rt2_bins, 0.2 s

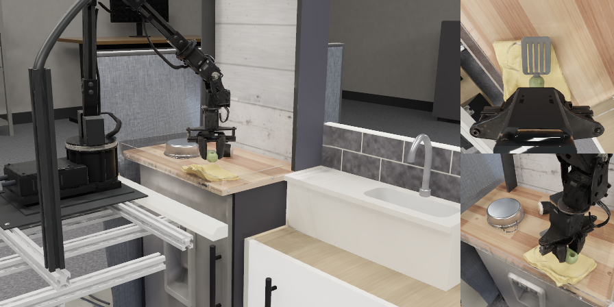R 229 -68 48, -1 0 -100, 85 -52 0, 21. Camera -426 -921 322, 62 75 -25, 77 -64 1

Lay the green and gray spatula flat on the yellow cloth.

0 129 127 122 128 126 128 255
